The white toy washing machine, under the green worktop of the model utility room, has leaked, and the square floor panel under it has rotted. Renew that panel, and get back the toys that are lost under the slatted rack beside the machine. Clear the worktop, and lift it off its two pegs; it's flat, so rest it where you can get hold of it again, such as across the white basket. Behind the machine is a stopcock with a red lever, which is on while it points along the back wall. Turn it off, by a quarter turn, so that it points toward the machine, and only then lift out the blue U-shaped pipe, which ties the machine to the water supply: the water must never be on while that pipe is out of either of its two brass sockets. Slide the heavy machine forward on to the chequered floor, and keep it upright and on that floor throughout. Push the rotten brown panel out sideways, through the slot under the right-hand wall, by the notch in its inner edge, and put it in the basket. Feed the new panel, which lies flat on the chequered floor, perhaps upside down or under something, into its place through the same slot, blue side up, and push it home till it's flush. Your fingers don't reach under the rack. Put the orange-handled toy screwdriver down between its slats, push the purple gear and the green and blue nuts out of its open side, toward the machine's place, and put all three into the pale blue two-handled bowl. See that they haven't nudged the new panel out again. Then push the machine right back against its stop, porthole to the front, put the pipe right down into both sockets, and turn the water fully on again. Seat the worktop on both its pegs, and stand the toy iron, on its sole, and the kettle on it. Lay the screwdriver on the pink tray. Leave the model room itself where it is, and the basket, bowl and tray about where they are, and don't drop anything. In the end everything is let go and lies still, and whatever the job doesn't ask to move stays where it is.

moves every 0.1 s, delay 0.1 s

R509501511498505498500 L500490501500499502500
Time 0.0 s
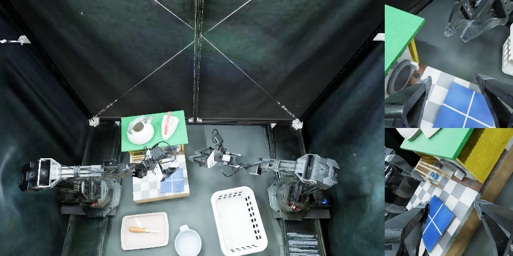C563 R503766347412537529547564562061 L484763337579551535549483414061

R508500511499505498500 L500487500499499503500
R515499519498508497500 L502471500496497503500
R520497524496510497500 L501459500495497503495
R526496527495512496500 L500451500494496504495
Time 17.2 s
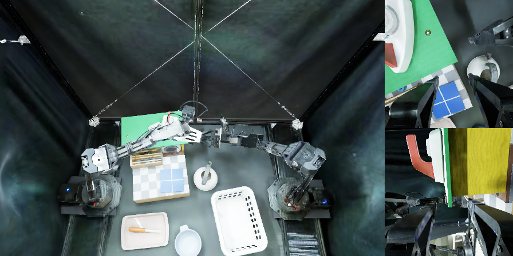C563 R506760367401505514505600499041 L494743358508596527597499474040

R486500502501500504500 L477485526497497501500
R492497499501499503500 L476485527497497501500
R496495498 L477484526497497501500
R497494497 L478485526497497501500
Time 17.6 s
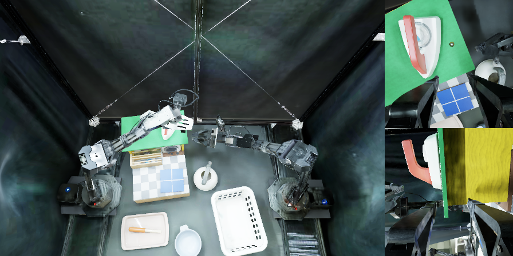C563 R502762369401503516503600498041 L486736368507597524597499477040

R498494498 L480489523497497501500
R498494497 L484495520497497502500
R498495497 L489500516497498503500
R499497498 L493504513497499503500
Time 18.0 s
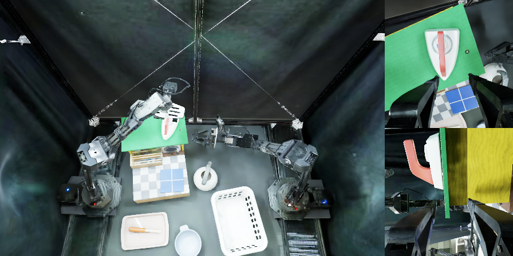C563 R502761368401502515502600499041 L478728375507597524598497480040

R499498499 L496511511497499502500
R499499499 L499517508496499502500
R500499499 L499520507497499503500
L499521506497499503500
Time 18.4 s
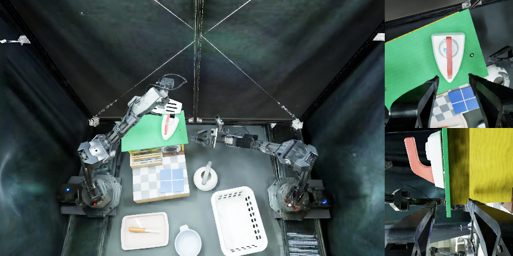C563 R501761368401501515501600500041 L475728378507597523598497481040

L499521505497499503500
L497518505497499503500
L497515504497499502500
L498513503498499502500
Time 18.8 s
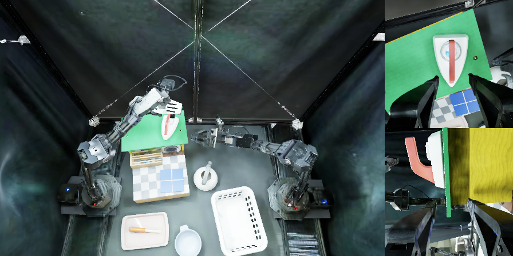C563 R501761368401501515501600500041 L475731379505598521598498482040

L499510501
L500509500
L501509500
L500509500
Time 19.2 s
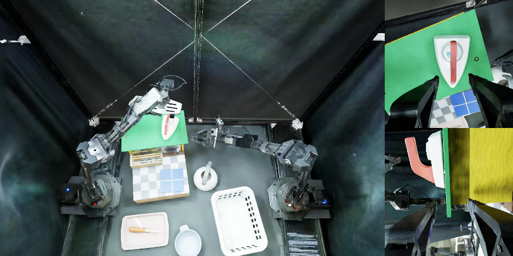C563 R501761368401501515501600500041 L474732380506598521598498482040

L500508501
L501507501
L501506500
L501506501
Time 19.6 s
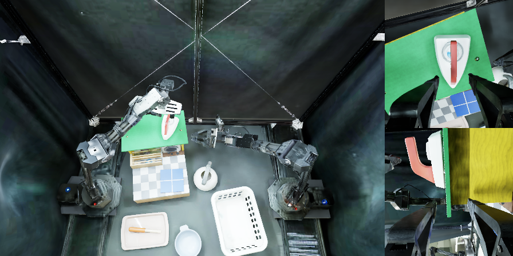C563 R501761368401501515501600500041 L474733380505598521598499482040

L501506501
L501504501
L500503500
hold
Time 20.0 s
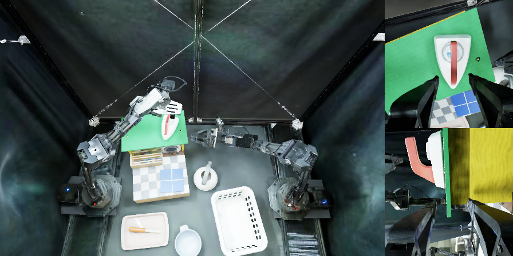C563 R501761368401501515501600500041 L474734380504598520598499482040

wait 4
L501512501500502500500
L502523501500503499500
L501527500501503499500
L498521500502502498500
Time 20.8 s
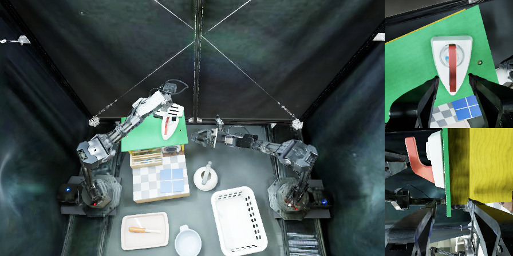C563 R501761368401501515501600500041 L475741380503598519598501481040

L498510499
L498501499
L498494499
L498492499
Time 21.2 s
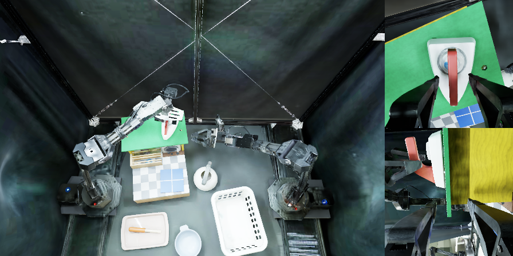C563 R501760368401501515501600500041 L475747380504598519598500480040

L498492499
L498492499
L498493500
L500496500
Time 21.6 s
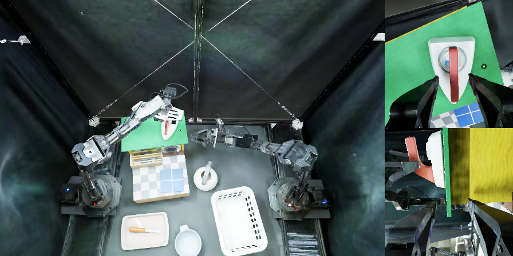C563 R501760368401501515501600500041 L475746380505598520598499480040

hold
L500499500500500500460
L500500500500500500460
L500500500500500500475
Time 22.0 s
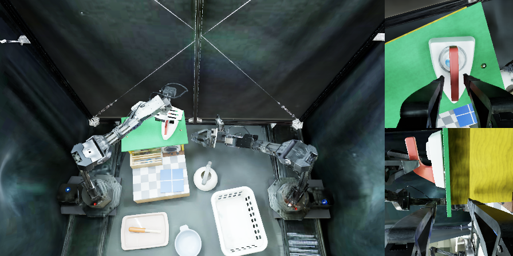C563 R501760368401501515501600500041 L475746380505598520598499480019

L500500501500500500489
L500499500500500500489
L500499500500500500489
L501491500
L500482500
L501477501
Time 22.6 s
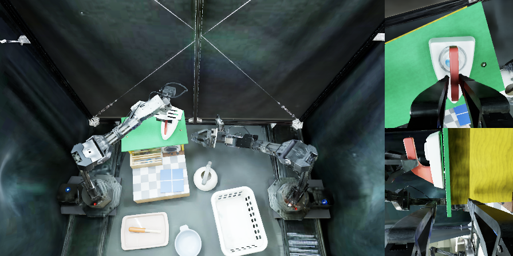C563 R501760368401501515501600500041 L474743380505598520598499480012

L502477502
L503489502
L503498502
L503502502
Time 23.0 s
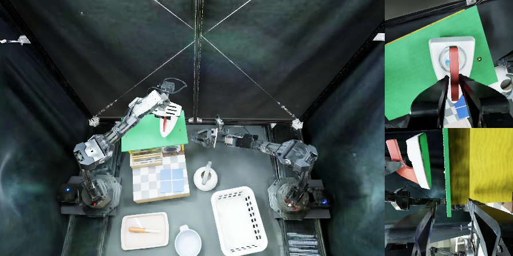C563 R501760368401501515501600500041 L474736379505598521598499480012

L503503502
L503503502
L503503502
L502503502
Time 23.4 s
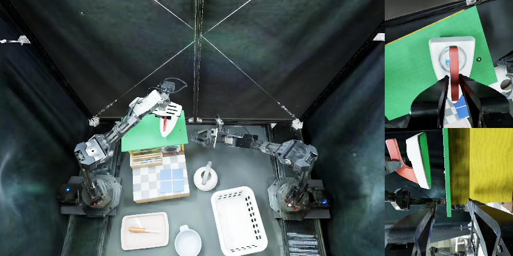C563 R501760368401501515501600500041 L474736380505598520598499480012

L501501501
hold
hold
hold
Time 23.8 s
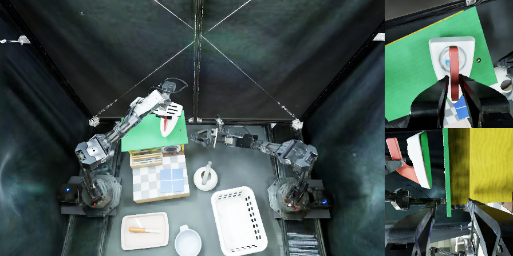C563 R501760368401501515501600500041 L475736380505598520598499480012

hold
L504501486500504500490
L508501472500508500490
L511501459500511500490
L511498453500513499490
L511499452500513499490
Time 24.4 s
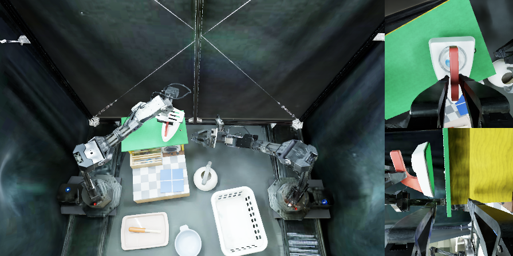C563 R501760368401501515501600500041 L478738372506598519596500472012

L507498466500509499490
L506499466500508499490
L507499463500509499490
L509500457500511499490
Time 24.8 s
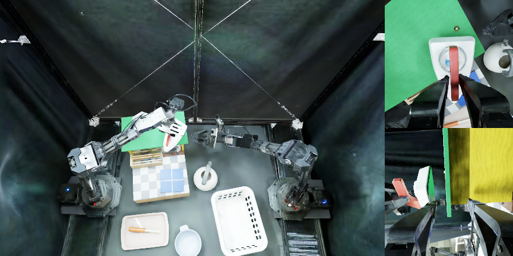C563 R501761368401501515501600500041 L481738360508598519592500461012

L507500465500509500490
L507500465500509499490
L506501463500509499490
L507501458500511499490
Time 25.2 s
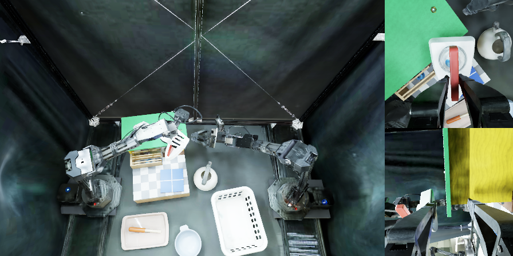C563 R501761368401501515501600500041 L484738349511598518587500450012

L506501465500509500490
L506501465499508500490
L506501463499509500490
L508502458500510500490
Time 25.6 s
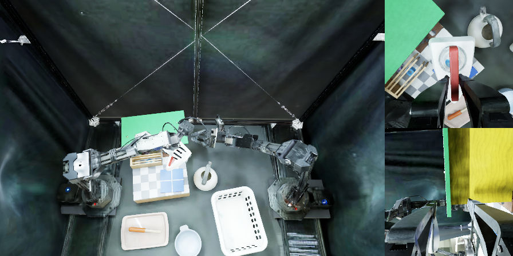C563 R501761368401501515501600500041 L487739337513598517580500441012

L506501464500508500490
L505501465500508500490
L506502464500509500490
L508502459500510500490
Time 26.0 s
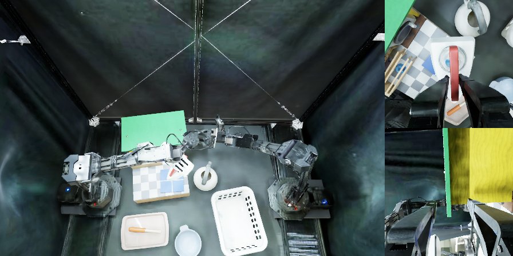C563 R501761368401501515501600500041 L490739325515598515573500432012

L506503466499508500490
L508504466499508500490
L509506465500509500490
L511507459500512499490
